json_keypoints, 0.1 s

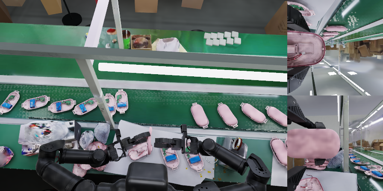R 290 -32 175, 0 100 -1, 0 -1 -100, 108. L 332 -20 176, 40 -91 0, 0 0 100, 88. Camera 42 6 1247, 47 3 -88, 7 -100 1
{"right": {"points": [289.7, -152.4, 176.0, 289.9, -32.0, 239.2, 289.9, -32.7, 111.4]}, "left": {"points": [283.9, 89.5, 175.9, 332.7, -20.3, 229.4, 332.2, -20.2, 121.8]}}

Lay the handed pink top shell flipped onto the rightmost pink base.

{"right": {"points": [287.9, -141.6, 176.6, 288.0, -21.5, 240.2, 287.9, -21.8, 112.4]}, "left": {"points": [284.0, 89.4, 175.9, 332.8, -20.3, 220.7, 332.3, -20.3, 130.4]}}
